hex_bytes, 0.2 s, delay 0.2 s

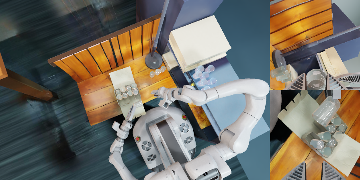R 141 1165 157, -44 89 13, -78 -44 44, 27. L -10 1222 61, 39 -8 92, 28 -94 -20, 35. Camera 1468, 0 99 16, 100 0 0

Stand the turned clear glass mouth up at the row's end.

95C82A7D079B8FF96CC4C75F89C80E6AE8BC670BEB
